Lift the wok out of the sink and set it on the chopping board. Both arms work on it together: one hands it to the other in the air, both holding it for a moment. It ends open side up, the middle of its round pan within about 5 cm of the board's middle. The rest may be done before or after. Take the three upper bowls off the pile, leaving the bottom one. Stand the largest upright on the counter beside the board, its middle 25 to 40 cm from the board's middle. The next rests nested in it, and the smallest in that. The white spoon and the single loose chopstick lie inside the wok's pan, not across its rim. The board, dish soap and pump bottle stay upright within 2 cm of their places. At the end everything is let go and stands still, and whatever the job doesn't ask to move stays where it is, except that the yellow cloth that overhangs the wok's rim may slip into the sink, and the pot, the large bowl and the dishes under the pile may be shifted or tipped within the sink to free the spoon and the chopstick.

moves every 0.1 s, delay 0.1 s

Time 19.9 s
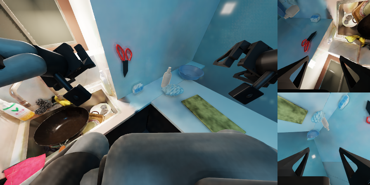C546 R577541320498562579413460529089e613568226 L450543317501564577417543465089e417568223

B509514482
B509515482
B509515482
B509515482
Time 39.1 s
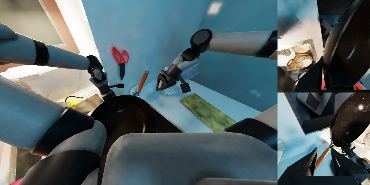C546 R529578327455589490427457447039e607518281 L464607320530589467553455428007e427507275

R499508491496498499500e495493503 L514499493498494497494
R500507492496498500500e495492503 L511500494498495498494
R499505495498498499500 L510500493498495498494
R498503496498498500500 L511500493498495498494e493508497
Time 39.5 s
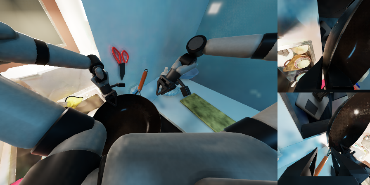C546 R529582322456588482428454448039e605517282 L467606320533589469557455431007e427507275

R498505494497498500500 L511500494498495498494e493509497
R499505495 L511500494498495496494
R499503497 L508499495499496496494
Re497495501 L506499496499497497494
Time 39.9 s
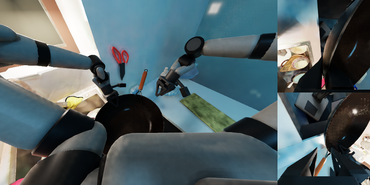C546 R528583321456588480429453447039e605517283 L469606319534589470560455434007e427509275

Re497495501 L506499495498497497494
L506499494498497497494
L506499494498498498494
L505500496
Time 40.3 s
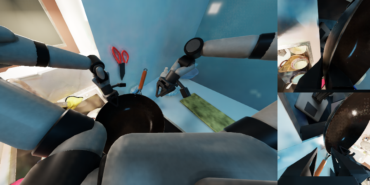C546 R529584320457588479429452448039e604516283 L469606320535589470561454435007e426509275

L503500497
L502500497
L501500498
hold
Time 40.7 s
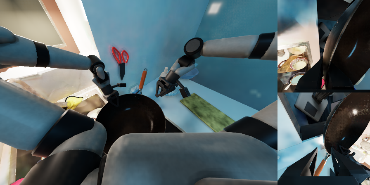C546 R529584320457588479429452448039e604516283 L470606319536588470561453436007e426509275

hold
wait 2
R498505498499500500500
R495510496
R491517493497500500500
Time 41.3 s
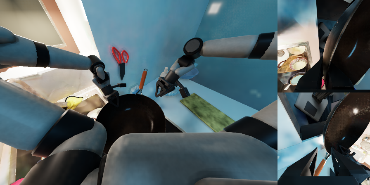C546 R528584320457588479429453447039e604516283 L470606319536588470561453436007e426509275

R489524490496500500500
R488527489497500500500
R488527490
R494516495e493497506
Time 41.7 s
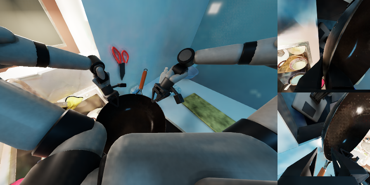C546 R523593317456587476430450449039e602518286 L470606319536588470561453436007e426509275

R494514495e492495506
R493513497
R493515495
R497510496
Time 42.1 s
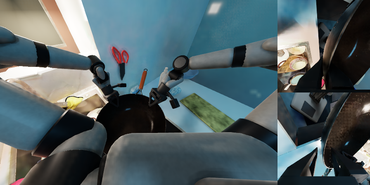C546 R520599316456587476430450449039e600518288 L470606319536588470561453436007e426509275

R497508496
R496508498e494496504
R496510497e493496505
R498508496
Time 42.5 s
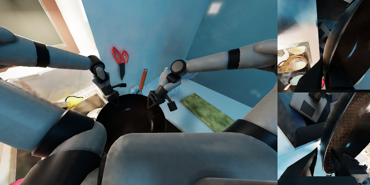C546 R519602315456587476430450449039e599519289 L470606319536588470561453436007e426509275

R498506498
R498507498
R497508497
R498506498
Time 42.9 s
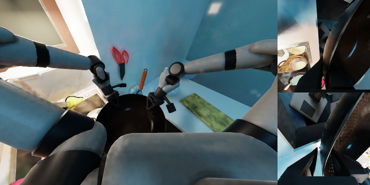C546 R517605314456587476430451449039e597519291 L470606319536588470561453436007e426509275

R500503498e497498502
hold
hold
hold
